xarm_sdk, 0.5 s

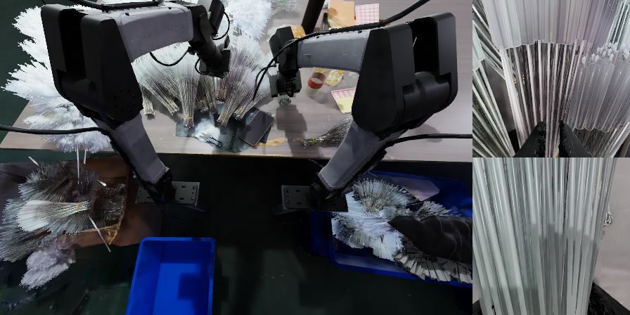R 398 -157 68, 41 -17 -90, 8 -97 22, 52. L 418 75 126, 38 -23 -90, -18 -97 17, 12. Camera -87 0 553, 38 3 -92, 4 -100 -2
right.set_servo_cartesian([398.2, -157.0, 68.1, 166.2, -22.8, 9.9])
right.set_gripper_position(473)
left.set_servo_cartesian([418.2, 74.7, 126.2, 169.1, -24.0, -5.9])
left.set_gripper_position(109)

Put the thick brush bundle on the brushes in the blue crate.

right.set_servo_cartesian([356.5, -160.4, 164.1, 166.2, -26.0, 10.3])
right.set_gripper_position(103)
left.set_servo_cartesian([421.2, 75.9, 114.2, 169.3, -23.7, -6.0])
left.set_gripper_position(105)
